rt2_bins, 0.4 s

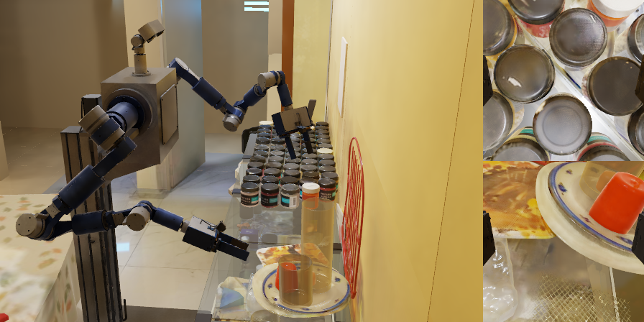R 386 -396 81, 93 0 -38, 11 -96 27, 86. L 548 221 168, 31 -30 -90, -68 -73 1, 86. Camera 520 -1712 836, -10 93 -34, 99 11 0

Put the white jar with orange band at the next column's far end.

1 128 128 128 128 128 128 0 128 128 128 128 128 128 0
